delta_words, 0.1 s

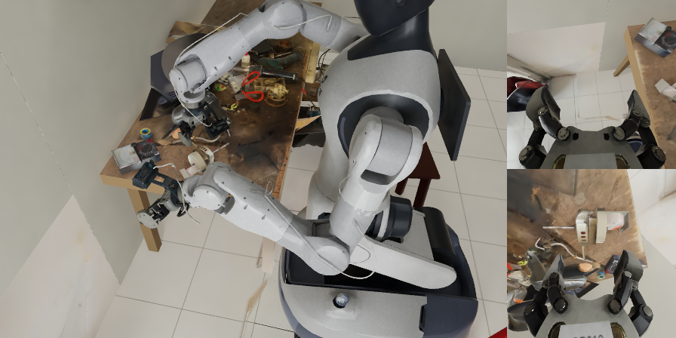R -189 876 989, 0 100 0, -72 0 -70, 94. L -281 844 676, -78 57 24, 30 1 95, 126. Camera 1008, 0 72 69, 100 0 0

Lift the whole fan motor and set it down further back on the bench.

done
